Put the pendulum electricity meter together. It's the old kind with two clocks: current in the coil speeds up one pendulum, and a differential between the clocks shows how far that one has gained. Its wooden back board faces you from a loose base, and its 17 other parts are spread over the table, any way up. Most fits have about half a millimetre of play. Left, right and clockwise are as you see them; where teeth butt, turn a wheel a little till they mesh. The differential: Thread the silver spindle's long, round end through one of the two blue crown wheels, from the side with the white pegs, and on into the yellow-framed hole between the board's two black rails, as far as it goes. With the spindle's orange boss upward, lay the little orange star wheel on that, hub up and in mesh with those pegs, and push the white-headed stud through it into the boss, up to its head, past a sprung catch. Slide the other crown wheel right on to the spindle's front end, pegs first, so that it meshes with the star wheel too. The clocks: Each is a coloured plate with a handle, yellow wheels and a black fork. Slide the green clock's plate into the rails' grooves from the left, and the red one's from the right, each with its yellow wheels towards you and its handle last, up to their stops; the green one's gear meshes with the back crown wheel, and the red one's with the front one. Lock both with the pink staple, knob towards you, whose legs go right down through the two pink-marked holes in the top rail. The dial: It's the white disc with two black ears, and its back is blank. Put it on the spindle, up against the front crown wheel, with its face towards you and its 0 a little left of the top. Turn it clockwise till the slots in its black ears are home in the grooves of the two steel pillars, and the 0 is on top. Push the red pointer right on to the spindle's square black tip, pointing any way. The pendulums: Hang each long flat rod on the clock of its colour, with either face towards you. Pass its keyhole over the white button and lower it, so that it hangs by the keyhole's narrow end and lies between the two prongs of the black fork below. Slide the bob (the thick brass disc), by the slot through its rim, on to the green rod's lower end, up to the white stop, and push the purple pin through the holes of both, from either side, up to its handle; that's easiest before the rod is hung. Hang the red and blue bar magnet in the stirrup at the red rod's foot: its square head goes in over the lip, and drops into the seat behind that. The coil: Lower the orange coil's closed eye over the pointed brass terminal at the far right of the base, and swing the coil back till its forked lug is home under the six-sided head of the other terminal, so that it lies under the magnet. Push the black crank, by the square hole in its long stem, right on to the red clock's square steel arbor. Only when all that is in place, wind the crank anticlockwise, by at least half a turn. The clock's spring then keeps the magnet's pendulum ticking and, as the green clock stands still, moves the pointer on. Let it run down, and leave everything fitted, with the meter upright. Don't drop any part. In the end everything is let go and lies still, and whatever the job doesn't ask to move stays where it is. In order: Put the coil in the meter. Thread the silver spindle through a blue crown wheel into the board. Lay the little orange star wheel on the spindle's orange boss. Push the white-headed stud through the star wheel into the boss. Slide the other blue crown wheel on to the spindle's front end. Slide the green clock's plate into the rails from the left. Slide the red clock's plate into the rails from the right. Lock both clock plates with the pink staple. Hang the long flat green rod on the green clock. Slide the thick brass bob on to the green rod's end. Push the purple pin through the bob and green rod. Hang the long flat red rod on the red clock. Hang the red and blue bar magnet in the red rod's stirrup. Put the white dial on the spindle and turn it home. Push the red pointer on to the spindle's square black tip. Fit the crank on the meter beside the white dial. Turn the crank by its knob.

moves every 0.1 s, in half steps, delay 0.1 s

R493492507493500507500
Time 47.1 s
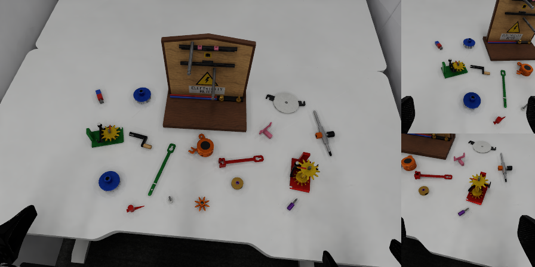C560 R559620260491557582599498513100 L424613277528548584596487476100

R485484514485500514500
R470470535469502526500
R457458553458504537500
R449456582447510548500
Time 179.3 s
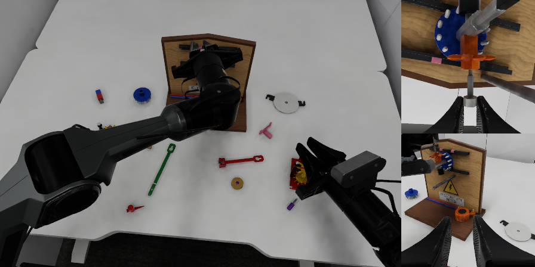C560 R549625309458518589591500542018 L501618367487530594403516481010

L502512502
L502514502
L502514502
L502514502500502500491
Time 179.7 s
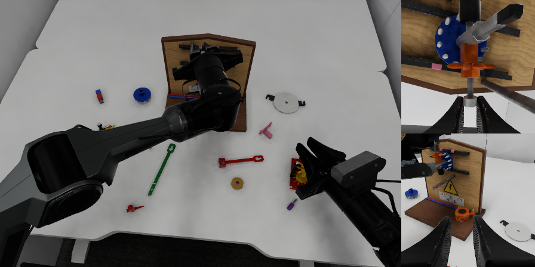C560 R549625309458518589591500542018 L501620367487530594403516481010

L504514500
L502516500
L502514500
L502514500
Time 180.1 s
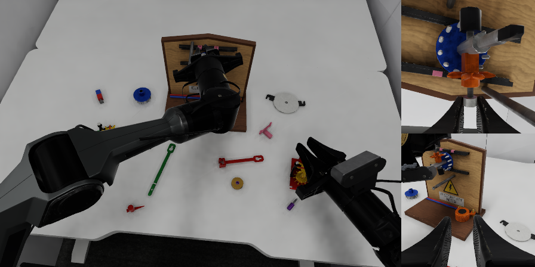C560 R549625309458518589591500542018 L501622367488530594403517482010

L502512500
L502512500
L502512500
L502512500
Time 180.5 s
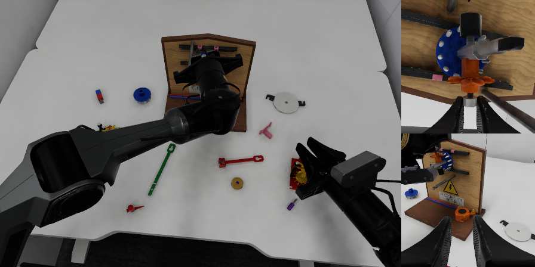C560 R549625309458518589591500542018 L502623367488530594403517482010

L500510502
L498506502
hold
hold
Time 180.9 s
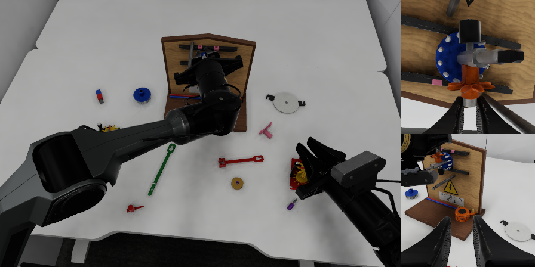C560 R549625309458518589591500542018 L502624367488531594403517482010

L500502500500500500514
L500502500500500500508
L500502500500500500505
hold
hold
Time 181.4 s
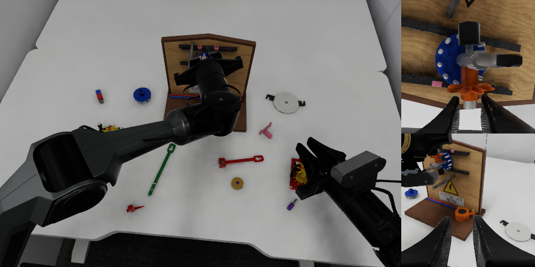C560 R549625309458518589591500542018 L502624367488531594403517482018

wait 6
L501496490
L504492477
L504488465
L509480453
L516470428500502498500
